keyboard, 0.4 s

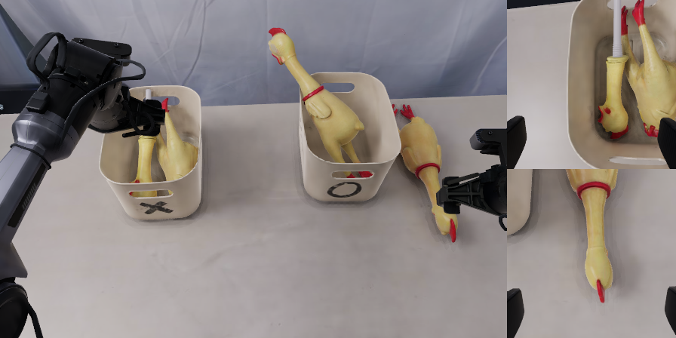R 360 569 382, 0 87 49, 100 0 0, 99. L -223 482 466, -19 85 49, 98 19 5, 99. Camera 727, 0 79 61, 100 0 0

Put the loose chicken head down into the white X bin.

L> d1 w1
